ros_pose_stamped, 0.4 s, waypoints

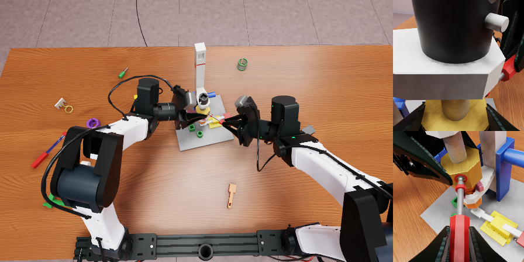R 347 -71 141, 41 79 -46, 78 -56 -27, 15. L 397 7 135, 16 -95 -26, -99 -16 0, 44. Camera 58 35 795, 37 -1 -93, -2 -100 1
right_pose: {position: {x: 0.3469, y: -0.0714, z: 0.1409}, orientation: {x: -0.790, y: -0.329, z: -0.396, w: 0.333}}
right_gripper: {position: 0.0155}
left_pose: {position: {x: 0.3970, y: 0.0065, z: 0.1346}, orientation: {x: 0.606, y: -0.512, z: 0.464, w: 0.394}}
left_gripper: {position: 0.0439}

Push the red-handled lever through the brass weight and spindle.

right_pose: {position: {x: 0.3566, y: -0.0547, z: 0.1517}, orientation: {x: -0.777, y: -0.341, z: -0.405, w: 0.342}}
right_gripper: {position: 0.0000}
left_pose: {position: {x: 0.3962, y: 0.0022, z: 0.1643}, orientation: {x: 0.568, y: -0.530, z: 0.485, w: 0.402}}
left_gripper: {position: 0.0000}
